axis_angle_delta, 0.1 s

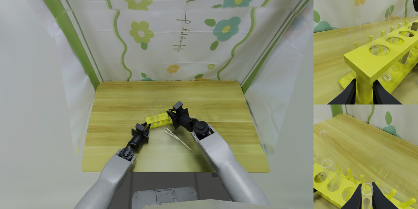R 532 -40 130, 72 57 -41, 62 -78 0, 13. L 503 79 50, 83 -53 -20, -54 -84 0, 21. Base. Head -5 60. Camera 163 54 866, 49 -4 -87, -8 -100 0

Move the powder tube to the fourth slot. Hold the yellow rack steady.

right position: -0.1 0.1 -0.2; rotation: -0.53 0.83 0.19 0.6; gripper: 3.0
left gripper: 1.3
